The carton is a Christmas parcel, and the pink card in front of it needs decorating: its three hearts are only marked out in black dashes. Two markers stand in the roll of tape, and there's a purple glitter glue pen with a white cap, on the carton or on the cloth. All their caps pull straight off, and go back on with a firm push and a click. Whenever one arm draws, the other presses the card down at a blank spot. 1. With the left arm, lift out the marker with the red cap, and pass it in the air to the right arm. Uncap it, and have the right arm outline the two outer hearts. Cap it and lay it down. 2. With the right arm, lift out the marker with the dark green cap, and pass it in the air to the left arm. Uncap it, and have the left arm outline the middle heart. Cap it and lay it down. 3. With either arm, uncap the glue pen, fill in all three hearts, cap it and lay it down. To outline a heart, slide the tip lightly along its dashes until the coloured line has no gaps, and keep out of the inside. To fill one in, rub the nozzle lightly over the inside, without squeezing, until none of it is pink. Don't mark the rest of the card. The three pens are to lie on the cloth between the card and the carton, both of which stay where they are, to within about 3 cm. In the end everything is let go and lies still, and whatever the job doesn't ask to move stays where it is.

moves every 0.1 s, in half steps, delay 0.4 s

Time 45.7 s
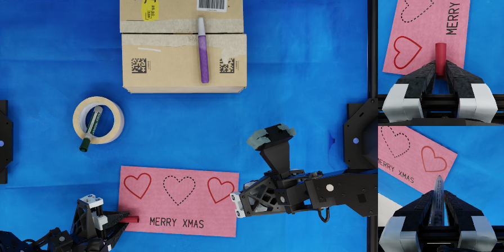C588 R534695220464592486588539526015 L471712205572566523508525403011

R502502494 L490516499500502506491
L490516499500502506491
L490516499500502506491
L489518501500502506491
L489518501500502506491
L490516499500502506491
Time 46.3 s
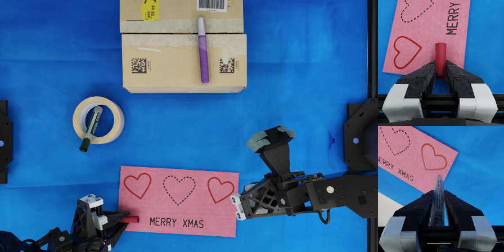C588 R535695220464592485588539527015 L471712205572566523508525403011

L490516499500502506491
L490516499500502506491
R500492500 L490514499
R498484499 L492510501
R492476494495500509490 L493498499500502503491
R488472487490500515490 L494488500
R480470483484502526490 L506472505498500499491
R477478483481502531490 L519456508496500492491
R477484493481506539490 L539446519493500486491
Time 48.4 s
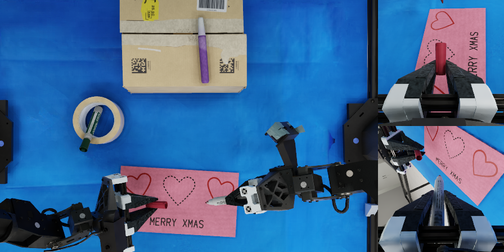C588 R523684221421558480558581506015 L489698217584552515510512401011

R508496556510520516490 L519486542497506495491
R504504542508516509490 L512490536497508497491
R500510534508512506490 L509494533497508497491
R499512533506510505490 L509494542495506496491
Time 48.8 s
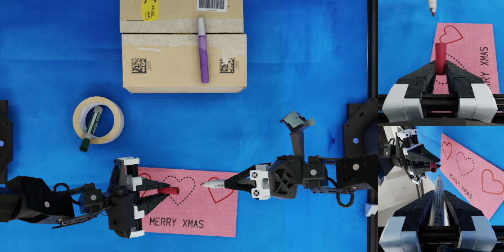C588 R522681229411545493545589500015 L495695224588547509506506400011

R502512525506506502490 L505494531
R501514517504504498490 L501496524498504499491
R500516513 L499498520
R498514512 L498498524499502502491
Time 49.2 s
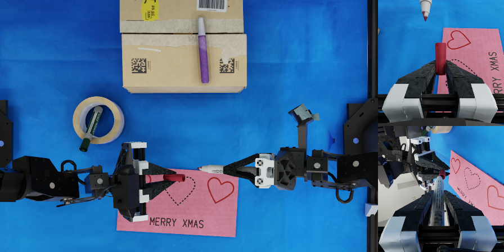C588 R521679235407537502537593499015 L498695231589546503502503400011

R495510512 L498496524
R494506510 L499496523497502500491
R492504509 L499496523
R492504509 L498496521
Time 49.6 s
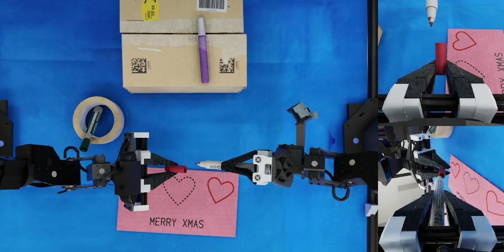C588 R520681237407537504537593500015 L498695234589546501500501400011

R494502510 L498496514
R498500509 L497494510
R499498510 L498494506
R499500507 L499494507
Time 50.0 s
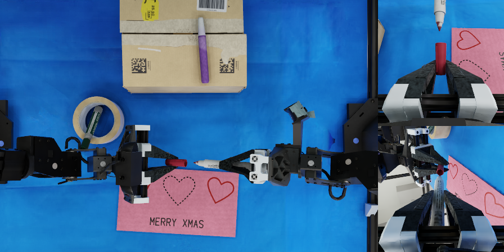C588 R520682237408538504538593500015 L498695237589546499499500400011

R499500507 L499494507
R499500507 L499494507
R500500506 L498496506
L499496504
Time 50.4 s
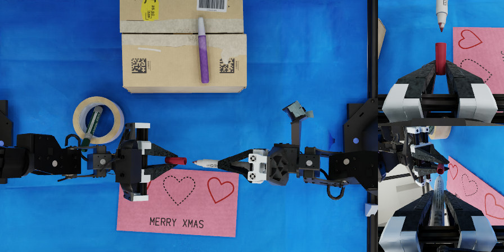C588 R519682237408538504538593500015 L498696238589546499499500400011

hold
hold
hold
hold
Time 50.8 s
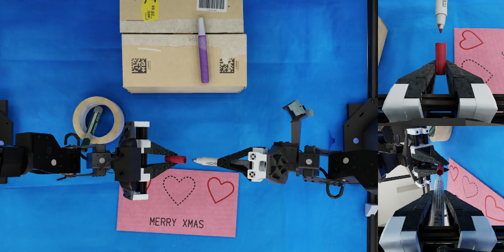C588 R519682238407537505537593500015 L498695239589546499499500400011

hold
R494502500
R489506501
R484508500
R480506499
R480502499
R483504499
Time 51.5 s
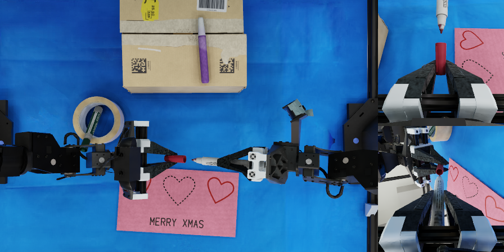C588 R519682238407537505537593500015 L498695239589546499499500400011

R482502500
R482504500
R480504502
R477506502
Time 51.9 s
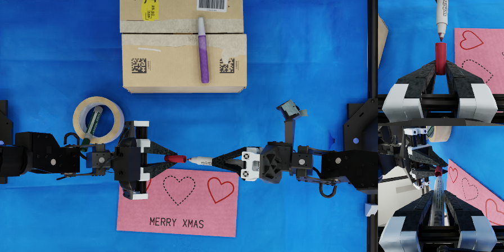C588 R516684238408538505538593500015 L498695239589546499499500400011

R479506500
R479506500
R482504500
R480504502 L504494498
